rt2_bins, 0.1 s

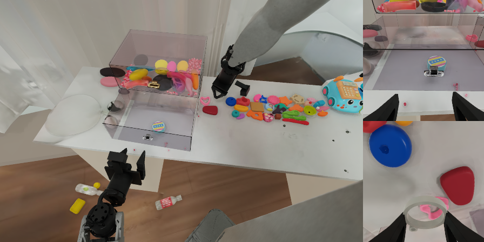R 466 -494 68, 16 3 -99, -25 97 -1, 42. L 473 -57 103, 56 -79 -25, -81 -58 1, 61. Base. Head -45 55. Camera 186 4 651, 41 -39 -82, -70 -71 0

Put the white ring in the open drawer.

0 119 138 140 127 129 144 154 128 128 128 128 128 128 77 128 128 128 128 128
